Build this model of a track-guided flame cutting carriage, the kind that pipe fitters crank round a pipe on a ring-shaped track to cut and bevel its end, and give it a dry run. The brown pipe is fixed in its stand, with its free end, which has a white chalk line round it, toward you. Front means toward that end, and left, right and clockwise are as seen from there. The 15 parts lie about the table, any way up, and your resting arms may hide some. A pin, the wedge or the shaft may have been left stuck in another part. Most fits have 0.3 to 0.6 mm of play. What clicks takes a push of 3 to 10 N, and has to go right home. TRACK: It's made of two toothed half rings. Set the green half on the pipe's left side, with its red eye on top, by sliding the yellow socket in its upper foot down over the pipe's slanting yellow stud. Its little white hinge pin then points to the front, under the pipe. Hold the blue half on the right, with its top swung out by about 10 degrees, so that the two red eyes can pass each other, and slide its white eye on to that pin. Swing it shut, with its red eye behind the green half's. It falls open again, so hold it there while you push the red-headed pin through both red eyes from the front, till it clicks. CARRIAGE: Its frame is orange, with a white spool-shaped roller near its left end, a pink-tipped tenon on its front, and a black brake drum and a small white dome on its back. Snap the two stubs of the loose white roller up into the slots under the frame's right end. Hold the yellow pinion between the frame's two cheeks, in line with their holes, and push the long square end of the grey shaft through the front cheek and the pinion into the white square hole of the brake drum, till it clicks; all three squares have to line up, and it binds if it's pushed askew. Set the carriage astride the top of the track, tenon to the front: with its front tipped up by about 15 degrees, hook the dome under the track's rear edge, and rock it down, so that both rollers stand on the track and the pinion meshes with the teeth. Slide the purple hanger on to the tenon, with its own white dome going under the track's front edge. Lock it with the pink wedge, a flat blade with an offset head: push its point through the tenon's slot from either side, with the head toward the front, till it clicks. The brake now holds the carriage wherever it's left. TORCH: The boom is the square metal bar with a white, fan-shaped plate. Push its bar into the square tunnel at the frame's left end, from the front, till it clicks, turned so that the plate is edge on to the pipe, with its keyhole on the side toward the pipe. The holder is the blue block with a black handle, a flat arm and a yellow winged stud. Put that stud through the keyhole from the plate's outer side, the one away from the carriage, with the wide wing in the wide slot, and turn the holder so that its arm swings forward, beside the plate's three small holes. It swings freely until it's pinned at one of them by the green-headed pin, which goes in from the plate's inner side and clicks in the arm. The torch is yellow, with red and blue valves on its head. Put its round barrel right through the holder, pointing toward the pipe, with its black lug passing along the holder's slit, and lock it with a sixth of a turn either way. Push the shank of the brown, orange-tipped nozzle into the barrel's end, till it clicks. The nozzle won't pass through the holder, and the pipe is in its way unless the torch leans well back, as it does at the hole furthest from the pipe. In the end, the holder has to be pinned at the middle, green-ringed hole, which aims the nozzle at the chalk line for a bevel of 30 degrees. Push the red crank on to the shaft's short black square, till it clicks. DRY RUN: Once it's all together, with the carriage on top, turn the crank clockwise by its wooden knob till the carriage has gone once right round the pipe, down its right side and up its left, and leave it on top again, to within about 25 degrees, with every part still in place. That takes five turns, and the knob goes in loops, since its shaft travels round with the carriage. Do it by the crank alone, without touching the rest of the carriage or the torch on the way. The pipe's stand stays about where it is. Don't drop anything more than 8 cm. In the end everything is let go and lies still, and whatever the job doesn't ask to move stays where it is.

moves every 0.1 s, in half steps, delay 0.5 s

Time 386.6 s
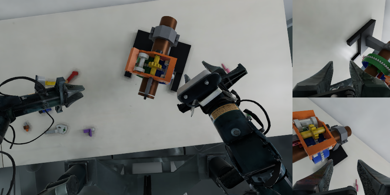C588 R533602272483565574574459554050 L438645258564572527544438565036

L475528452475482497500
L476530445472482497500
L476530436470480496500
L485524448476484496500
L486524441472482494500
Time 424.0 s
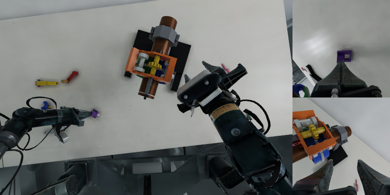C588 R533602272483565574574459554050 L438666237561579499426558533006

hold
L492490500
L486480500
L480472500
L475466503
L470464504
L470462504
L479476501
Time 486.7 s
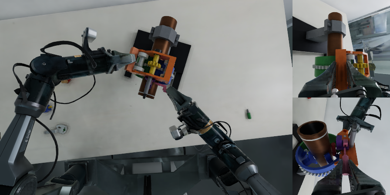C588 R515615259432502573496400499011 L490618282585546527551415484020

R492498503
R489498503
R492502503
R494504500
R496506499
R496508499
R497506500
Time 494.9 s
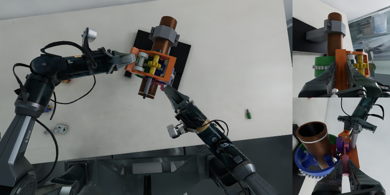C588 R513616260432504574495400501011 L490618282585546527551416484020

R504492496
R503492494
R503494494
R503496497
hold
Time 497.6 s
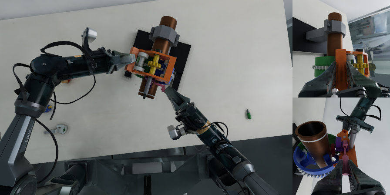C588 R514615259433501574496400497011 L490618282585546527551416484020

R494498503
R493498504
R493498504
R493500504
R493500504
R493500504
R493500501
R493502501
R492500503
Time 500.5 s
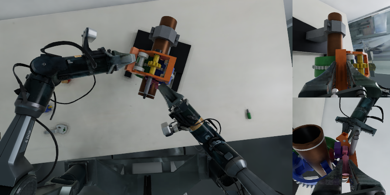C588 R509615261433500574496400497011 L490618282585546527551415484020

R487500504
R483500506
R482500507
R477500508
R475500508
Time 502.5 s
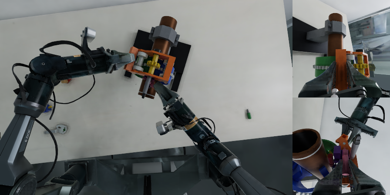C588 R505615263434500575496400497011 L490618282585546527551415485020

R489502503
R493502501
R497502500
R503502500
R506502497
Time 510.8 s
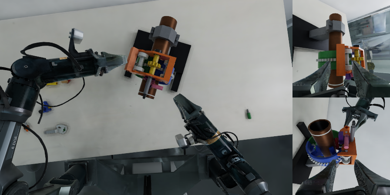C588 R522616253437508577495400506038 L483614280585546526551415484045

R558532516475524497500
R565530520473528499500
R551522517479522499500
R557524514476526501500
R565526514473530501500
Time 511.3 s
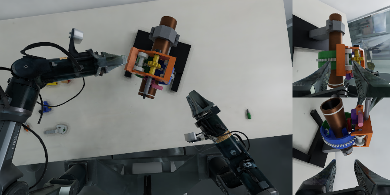C588 R534622255448524582494403524038 L483614280585546526551415484045

R576532514469538503500
R582534511467540504500
R581534507466540506500
R581532504467540507500
R578534499467540507500
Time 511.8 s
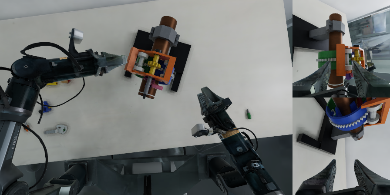C588 R545628258463538585499409541038 L483614280585546526551415484045

R578536496467540507500
R575538493466540508500
R574538489465540510500
R569538485465542513500
R568538480465540513500
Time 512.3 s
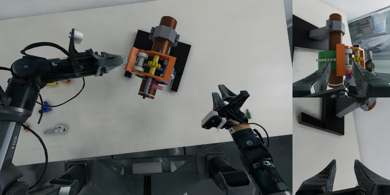C588 R564635260486556582518420558038 L483614280585546526551415484045

R564538476466540514500
R562538475466540514500
R559538472466540514500
R559538469467540516500
R555538465466540517500
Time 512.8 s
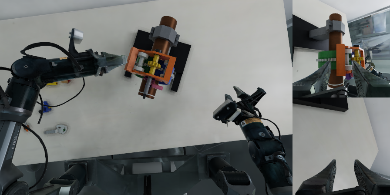C588 R578641259503570571538434564038 L483614280585546526551415484045

R554538463466540517500
R551538460467540518500
R551538458467538518500
R551540455467538521500
R550540453466538523500
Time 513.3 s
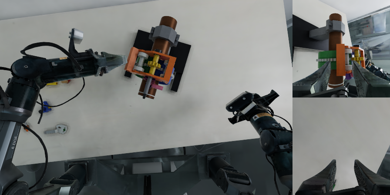C588 R593648254514585550564453561038 L483614280585546526551415484045

R547540451467536521500
R541536451470530521500
R531530460476524518500
R523526466482518516500
R517522472484512513500
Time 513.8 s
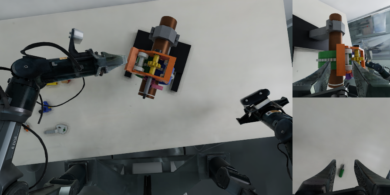C588 R606656246515595528584473548038 L483614280585546526551415484045

R513520473486508511500
R510516479489506511500
R506514480489504511500
R504512484490504510500
R504512484492504508500
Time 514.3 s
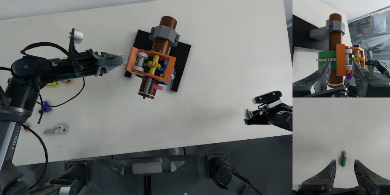C588 R615662238509599511594488532038 L483614280585546526551415484045

R504512484492504508500
R503512486492504508500
R499510490492500508500
R496506493493498507500
R493504496494498506500
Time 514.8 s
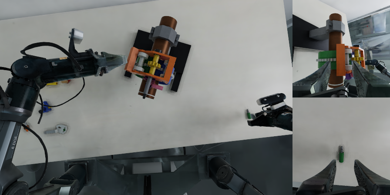C588 R618664234505600506596493526038 L483614280585546526551415484045

R493504496496498504500
R493504496496498504500
R493504496496498504500
R493502496496498504500
R496502499
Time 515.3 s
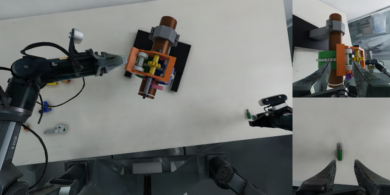C588 R620666233504600503597496524038 L483614280585546526551415484045

hold
hold
hold
hold
R496508501
R492516503
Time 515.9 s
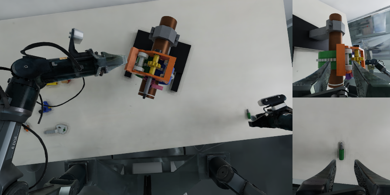C588 R619666232502600501597498524038 L483614280585546526551415484045

R489524503501502499500
R486528503
R489532503
R493530501
R497522500
R497520500
R497520500
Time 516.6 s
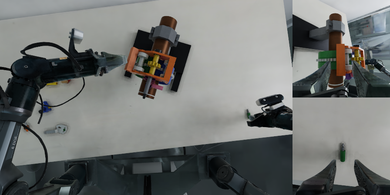C588 R618668232501600501597499525038 L483614280585546526551415484045

R496522499
R497516497
R497512497
R497512497
R497512497
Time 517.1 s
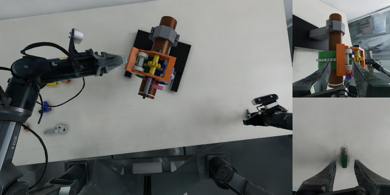C588 R617673232501600501597499524038 L483614280585546526551415484045

R497512497
R497510497
R497508497
R497506497
R497504497
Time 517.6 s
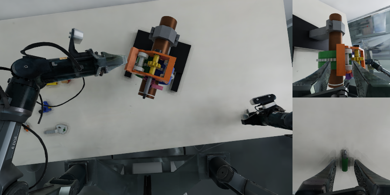C588 R617675233501600501597499524038 L483614280585546526551415484045

R499504496500500497462
R499504499500500497462
R500502500501500499478
R500500500500500500490
R500500500500500500490
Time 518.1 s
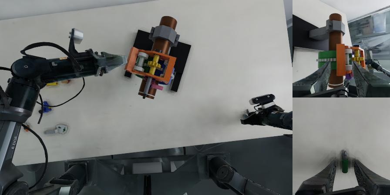C588 R617676233501600501597499523038 L483614280585546526551415484045

R500500500500500500490
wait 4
R500484500
R500468500
R500456503501502499490
R500448506
R496448533511518497490
R493452558518532496490
R486454574524542496490
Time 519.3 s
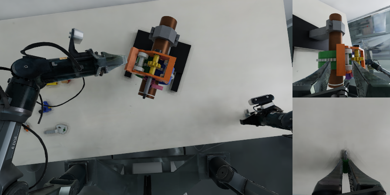C588 R617676232502600501597498523011 L483614280585546526551415484045

R483452579528544497490
R476448581531544500490
R472444582533544501490
R482456561525532500490
R474454557524530504490
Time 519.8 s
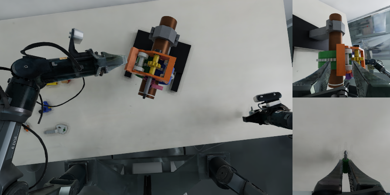C588 R616668237505600506599495514011 L483614279585546526551415484045

R465450558525530506490
R463452557524526507490
R455448554524526510490
R446446551523524511490
R438442551523526514490
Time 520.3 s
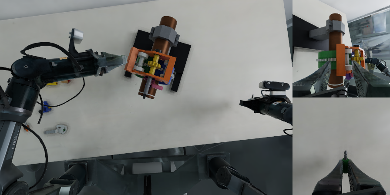C588 R610661249508598520599494487011 L483614279585546526551415484045

R432442545523524517490
R428444538520522520490
R425444532517520520490
R443456525514516514490
R442458515510514516490
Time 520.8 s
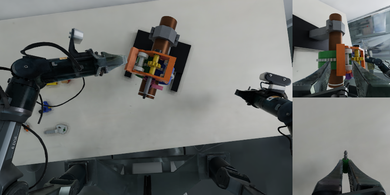C588 R600654257507595531595502470011 L483614279585546526551415484045

R434456510510514518490
R421452508510514521490
R439458507508510517490
R439460501506510517490
R431458496506508520490
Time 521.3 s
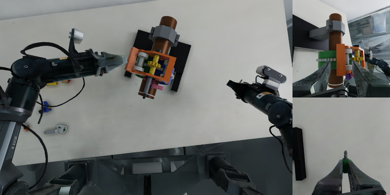C588 R587647263502592540590516459011 L483614279585546526551415484045

R419454493504510524490
R438462494504508518490
R438462489501508518490
R432460483500506520490
R421458477500506523490
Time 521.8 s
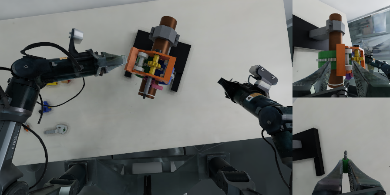C588 R575642264496590543585526454011 L483614279585546526551415484045

R439464484500506517490
R439464479499506518490
R435462472497506520490
R425460465494506523490
R442464473496504518490
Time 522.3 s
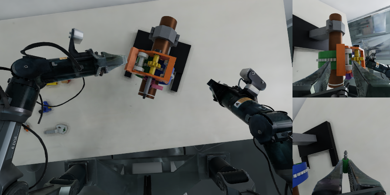C588 R560638261487589545578537450011 L483614279585546526551415484045

R443466469496504518490
R438464460493504518490
R429462452490504521490
R446468463491502517490
R449470460491502517490
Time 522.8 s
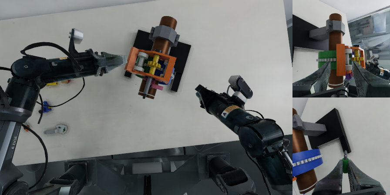C588 R546633256478587543571545446011 L483614279585546526551415484045

R443468452490502518490
R436466442487502518490
R452472455490502516490
R455474452489502514490
R449474443486502514490
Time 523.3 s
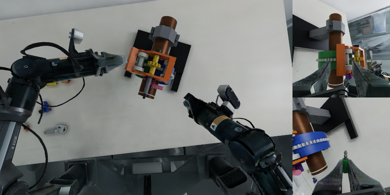C588 R533629247468587539564550441011 L483614279585546526551415484045

R444472432480502514490
R456474448484502513490
R458480446483502508490
R453484439480502508490
R448486428476504507490
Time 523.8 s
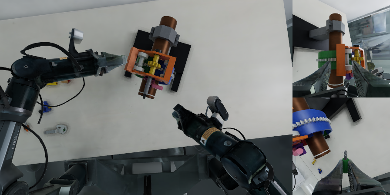C588 R523627237461586532559551437011 L483614279585546526551415484045

R460488446482502504490
R459508456479504496490
R452528460477504489490
R446540460475506483490
R456552482479506479490
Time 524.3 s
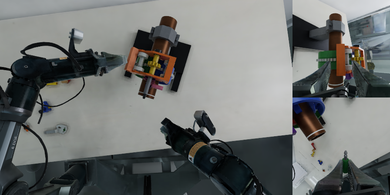C588 R513625225456587522555546430011 L483614279585546526551415484045

R465562501484504476490
R470570516490504473490
R480548514494502480490
R484548518496502482490
R487554524497500480490
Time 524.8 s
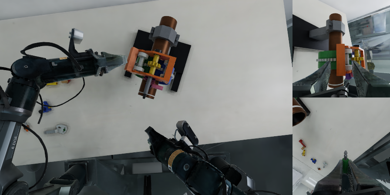C588 R504629216459591511554533423011 L483614279585546526551415484045

R486568528497500477490
R490550521497500483490
R491550523499500484490
R493556527499500484490
R494566531499500482490
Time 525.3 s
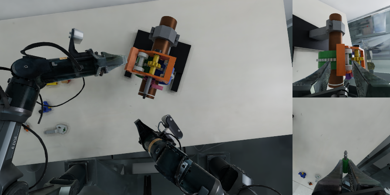C588 R498644218476597504556517419011 L483614279585546526551415484045

R494546525499500487490
R496540521500498489490
R497536523500500492490
R499534521500500492490
R499530518501500493490
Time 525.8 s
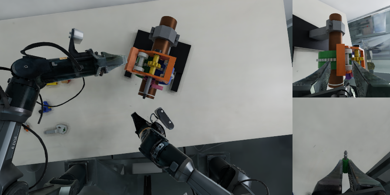C588 R497658222490600501558506419011 L483614279585546526551415484045

R499524516
R497516514
R497512511
R500512508
R501514507
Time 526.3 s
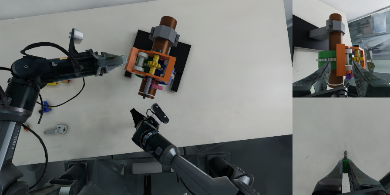C588 R497669224499600499560500420011 L483614279585546526551415484045

R503510506
R504510504
R504508504
R504510504
R506510503
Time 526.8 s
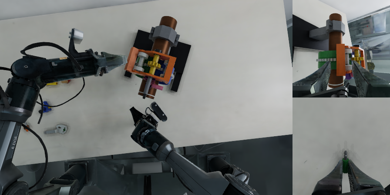C588 R497673226500600500560501420011 L483614279585546526551415484045

R506506503
R506502503
R506500503
R506500503
R506500503
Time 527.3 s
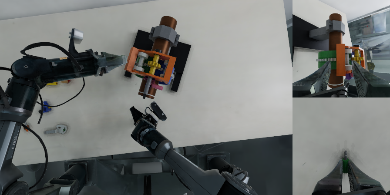C588 R496675226499600501560501420011 L483614279585546526551415484045

R506500503
R504500501
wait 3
R500500500499500499518
R500500500499500499518
R500500500499500499513
